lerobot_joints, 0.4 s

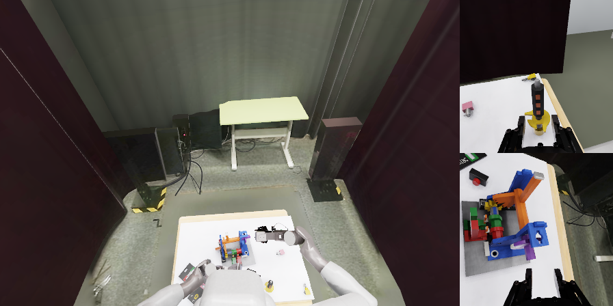R joints 21 59 -41 -102 4 7 41, 443 -156 208, 40 60 -69, 90 -9 44, 30. L joints -22 27 70 -81 -20 -14 -43, 224 -130 136, -21 -95 -25, -98 22 0, 38. Camera -55 -9 1386, 71 -2 -71, -6 -100 -3
{"right_j1.pos": 21.2, "right_j2.pos": 58.8, "right_j3.pos": -40.9, "right_j4.pos": -102.4, "right_j5.pos": 3.9, "right_j6.pos": 7.4, "right_j7.pos": 40.8, "right_grip.pos": 43, "left_j1.pos": -21.6, "left_j2.pos": 26.8, "left_j3.pos": 70.1, "left_j4.pos": -80.7, "left_j5.pos": -20.1, "left_j6.pos": -13.9, "left_j7.pos": -43.1, "left_grip.pos": 55}

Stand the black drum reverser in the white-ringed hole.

{"right_j1.pos": 21.2, "right_j2.pos": 58.8, "right_j3.pos": -40.9, "right_j4.pos": -102.4, "right_j5.pos": 3.9, "right_j6.pos": 7.4, "right_j7.pos": 40.8, "right_grip.pos": 45, "left_j1.pos": -21.6, "left_j2.pos": 24.1, "left_j3.pos": 70.8, "left_j4.pos": -77.9, "left_j5.pos": -19.1, "left_j6.pos": -14.5, "left_j7.pos": -42.6, "left_grip.pos": 55}
